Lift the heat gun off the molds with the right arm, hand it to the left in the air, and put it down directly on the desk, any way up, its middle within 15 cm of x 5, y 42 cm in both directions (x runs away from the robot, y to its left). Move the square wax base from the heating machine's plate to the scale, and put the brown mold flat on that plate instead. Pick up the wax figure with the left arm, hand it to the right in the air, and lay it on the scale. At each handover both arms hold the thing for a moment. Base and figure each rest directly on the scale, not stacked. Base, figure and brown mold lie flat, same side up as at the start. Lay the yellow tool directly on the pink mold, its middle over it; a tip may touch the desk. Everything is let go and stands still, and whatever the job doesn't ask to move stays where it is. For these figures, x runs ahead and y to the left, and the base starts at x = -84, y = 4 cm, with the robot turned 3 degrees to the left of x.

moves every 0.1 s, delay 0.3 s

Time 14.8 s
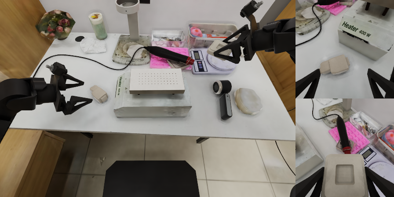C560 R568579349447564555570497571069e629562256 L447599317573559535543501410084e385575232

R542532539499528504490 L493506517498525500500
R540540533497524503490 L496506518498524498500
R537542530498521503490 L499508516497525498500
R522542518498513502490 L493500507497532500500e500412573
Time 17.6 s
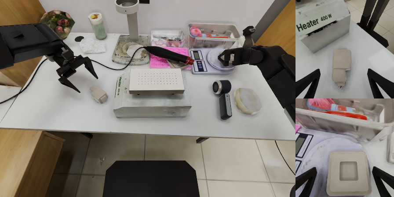C560 R596608371485567573598500520099e619574260 L443607327562559448437498422084e400531296

R493480499503496500500 L508515498
R490479498503495500500 L507518496
R487475497504494500496 L506513496
R485474495504493500500 L505505499e506498505
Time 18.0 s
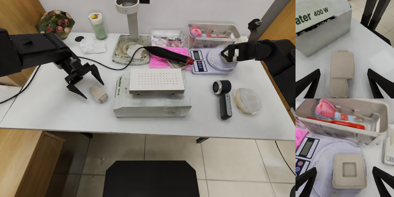C560 R595601370483566573598500522099e621572259 L448613325562558447436500423084e402534297

R480472493504491500493 L504500502e506494506
R478471492503490500500 L500500503501502503500
R477470492503490500495 L502498505502501501460
R477468493504491500500 L503499503501501500460
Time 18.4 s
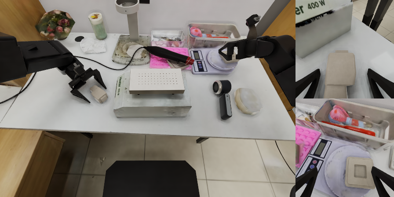C560 R587595368474564572595501533093e621572258 L449618322563556447436499423084e404536298

R475467494505490500495 L503499502501500500461
R474465494505489500500 L502499502501500500481
R475466494505490500494 L502498502501500500486
R475466494505490500500e498497507 L502499500500500500486e505494504
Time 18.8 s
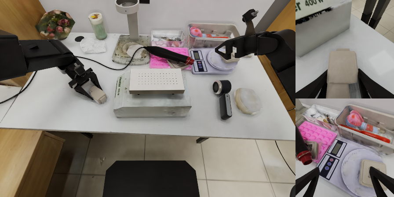C560 R577589364464564568589503545087e622571259 L449618323562557447435499424045e405535299

R474468493504490500495 L502499500500500499486e505493505
R472466495505490501500 L497501500
R472466495506490501495 L498493500
R475469495505491501500 L499487499
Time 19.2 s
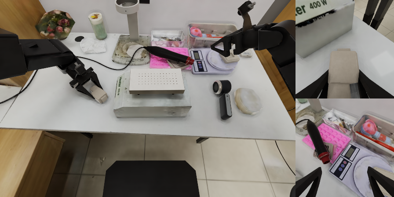C560 R569583360456563564583502555080e622570260 L450617324563557447436500423045e405534299

R478476494504492501500 L500473501
R481477496504493501500 L499465500
R485480497503495500500 L500468500
R488482499503496500500 L501476499
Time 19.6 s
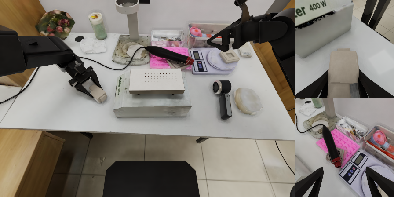C560 R560575358448561560576501565075e621569263 L449615324561558447435498424045e405531300

R491485499503497500500 L503488497
R495488500503498500500 L502494498e500491501
R497488501503499500500 L501496498e501493501
R497489501 L498498499
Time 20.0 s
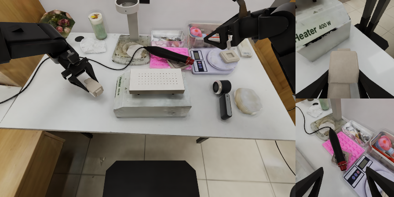C560 R556572357445560557573501569075e620569265 L449605324561559447435499424045e402525299

R497489501503499500500 L500499498
R497488501503499500500 L500500497
R498491501 L500499498
R499495500
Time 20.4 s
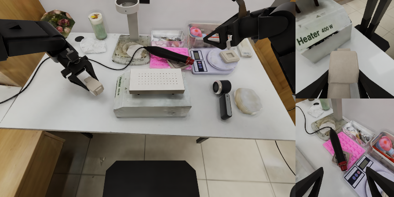C560 R556571356444560557572501569075e620569266 L449604324562558447436499423045e402523299

R499498500
hold
hold
hold
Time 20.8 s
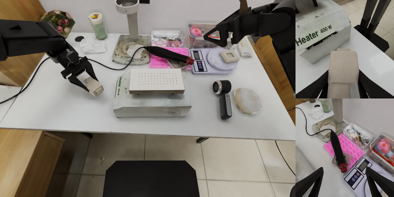C560 R555569357444559558572499570075e620568266 L450604324562558447436500424045e402523299

R495498498500497500500 L504491502500497500490
R491497496500494500500 L509483504500495500490
R483495494500490501500 L518465510501491499490
R478496493499487501500 L526452515502487499490
R472495492499483500500 L532445519503487498490
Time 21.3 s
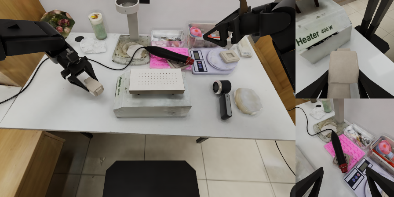C560 R553568356442559556569499573075e619568267 L450602323564558449439497421045e401521298

R470496492499482500500 L536445519503485497490
R469495493499482500500 L544455520503484498490
R468496492498481500500 L545464521502484500490e509474506
R468496493498481499500 L548479518501485502490e518472513
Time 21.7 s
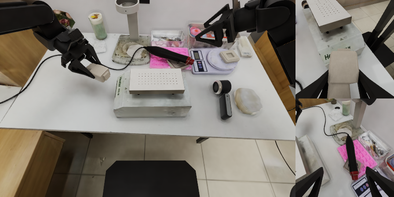C560 R542565351430558542551498586075e617566272 L461585328573558462456497410045e398517295

R469496493498482499500 L555491512501488504490
R473496494498484500500 L560494505499490502490
R476498496498486500500 L558495504499491501490
R484500500498491499500 L544493503500494500490
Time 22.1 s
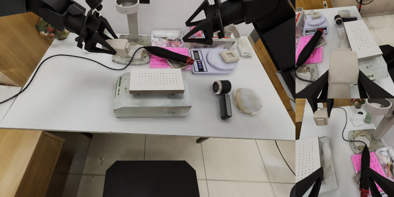C560 R528561345421559519522498598075e611562282 L480570339581557487483501401045e400509296

R489501501498494499500e496483512 L532494500500497500490e513504509
R497502502e502486506 L517499499e506505504
R505504505 L511497498
R509505506498503500500 L507500497
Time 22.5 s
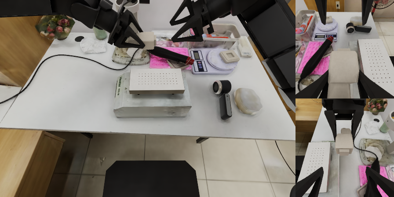C560 R516558341418558501500498600075e605557290 L500568343580559500499500400045e408506302

R508504505498503500500 L507500497
R507505505 L507500497
R507505504 L506499498
R506503504 L503498499
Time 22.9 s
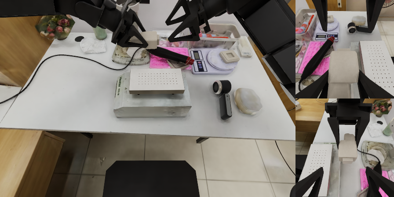C560 R515558341419559500499498600075e605555292 L501568343581559500500501400045e408506302

R503502502 L501499500
R501501501
hold
hold
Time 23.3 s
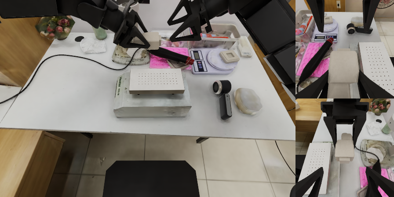C560 R517559342419559501501499600075e605555291 L502568342581558499499500400045e409507302

R494506500
R487511499
R480516498
R473515496
R474513496
R478513497
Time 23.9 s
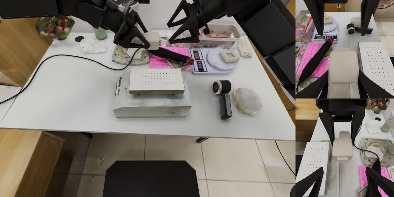C560 R515563343420560502502499600075e604557292 L502568342581558499499500400045e409507302

R486508498
R492503498
R496500499
R497500499
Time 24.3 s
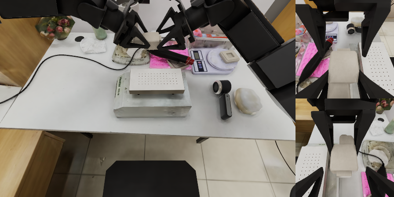C560 R508567342419559501502500600075e599560293 L502568342581558499499500400045e409507302

R496500499501499500460
R496500499501499500460
R496499499500500500469
R497499499500500500485
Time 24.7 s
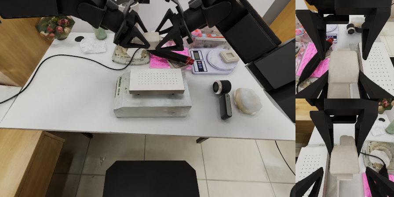C560 R508567342419559501502500600068e599561293 L502568342581558499499500400045e409507302

R497499499500499501485
R497498499500499501485
R497499499
R497499499
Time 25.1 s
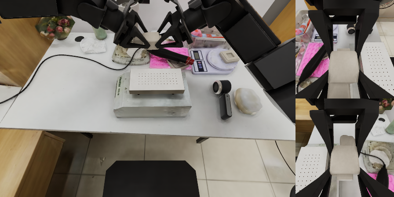C560 R507567342420559501501499600045e598561293 L502568342581558499499500400045e409507302

R497499499
R498499499
R498499499
R499499499
R498499499
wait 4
R499499499
hold
hold
hold
R499499499500500500514
R499499499500500500510
R499499500500500500508
R506502502
R508502502
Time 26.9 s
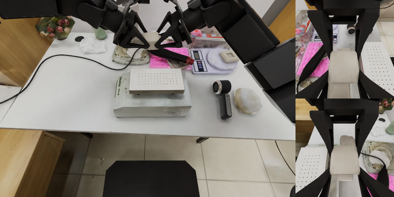C560 R506567342419559501501500600050e598561293 L502568342581558499499500400045e409507302

R508501502
R501501502
R493500500
R492499499
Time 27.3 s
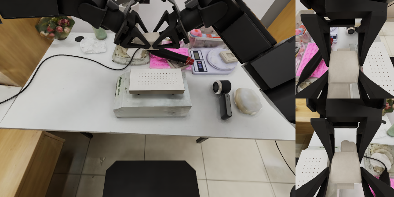C560 R506567342419559501501500600054e597561293 L502568342581558499498500400045e409507303

R494499499
R495499499501499500475
R496499499501499500475
R496499499500500500485
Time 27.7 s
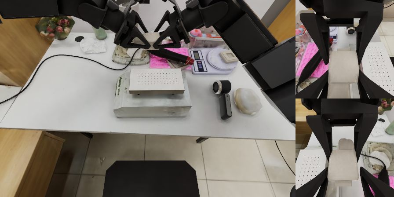C560 R506567343419559502502500600054e597561293 L502568342581558499498500400045e409507303

R497499500500500500485
R497499499500500500485
R498499500
R498499500
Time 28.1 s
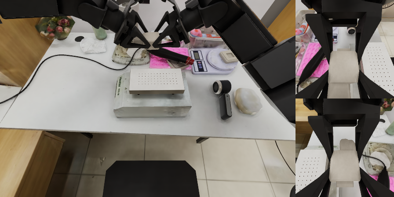C560 R505567342419559501502500600045e597561293 L502568342581558499499500400045e409507303

R498499500
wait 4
L501500500500500500537
L501500500500500500537
L501500500500500500528
R503500499 L501500500500500500507
R503501500
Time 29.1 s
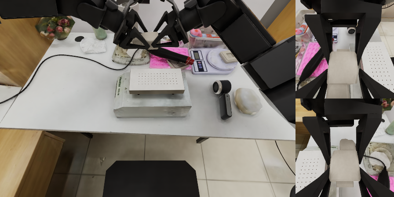C560 R504567343419559502502500600045e596562294 L502568342581558499499500400073e409507302

R503500500
R502500500
L494495500500500502500
L487490500500500504500
R511501503501504500490 L475481501500500507500
R519502505500508500490 L465476504501499508500
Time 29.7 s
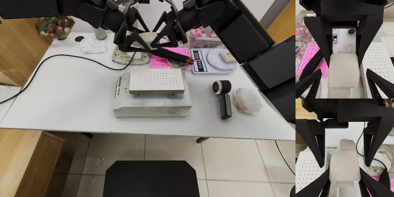C560 R504567342419559501502500600045e596562293 L502568342581558499499500400080e408505302

R536507507500516500490 L466482506501497508500
R548507511500523501490 L473488504500497506500
R556507509501525501490 L484498501500499504500
R558506510502526500490 L490502501
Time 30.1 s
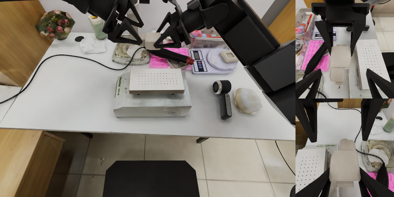C560 R510569345421560511514500599045e602563288 L494558342576564499498500400080e406500299

R556506510501526501490 L493504501
R555509511501526501490 L493504500
R553514512501526501490 L493504501
R552518513501526501490 L493504500
